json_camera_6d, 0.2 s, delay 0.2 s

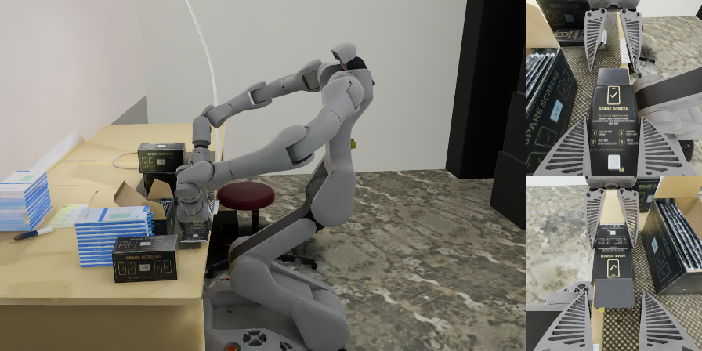R -240 129 1909, 0 95 -30, -100 0 -2, 87. L -234 181 1788, -3 49 87, 100 -1 4, 84. Base. Camera 823, 0 -94 -34
{"right": {"position": [-0.240, 0.129, 1.909], "rotation": [0.017, -0.298, -0.954, -1.000, -0.001, -0.017], "gripper": 0.087}, "left": {"position": [-0.234, 0.181, 1.788], "rotation": [-0.033, -0.870, 0.491, 0.999, -0.012, 0.044], "gripper": 0.084}, "base": [0.000, 0.000, 0.000]}

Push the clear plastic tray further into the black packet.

{"right": {"position": [-0.242, 0.120, 1.934], "rotation": [0.029, -0.311, -0.950, -1.000, -0.006, -0.028], "gripper": 0.088}, "left": {"position": [-0.234, 0.181, 1.788], "rotation": [-0.033, -0.870, 0.492, 0.999, -0.012, 0.044], "gripper": 0.079}, "base": [0.000, 0.000, 0.000]}
